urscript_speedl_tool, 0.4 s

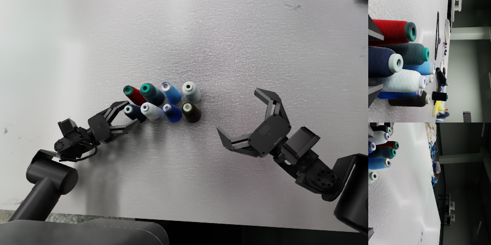R 19 492 114, -69 13 71, 72 2 70, 106. L -276 641 139, 85 14 51, 52 -3 -85, 58. Camera 698, -17 97 16, 98 17 0

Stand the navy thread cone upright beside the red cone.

speedl(in_tool([0.000, 0.000, 0.000, 0.00, 0.00, 0.00]), a=5) # right
rq_move(0) # right
speedl(in_tool([0.014, 0.001, -0.012, 0.00, 0.00, 0.00]), a=5) # left
rq_move(111) # left
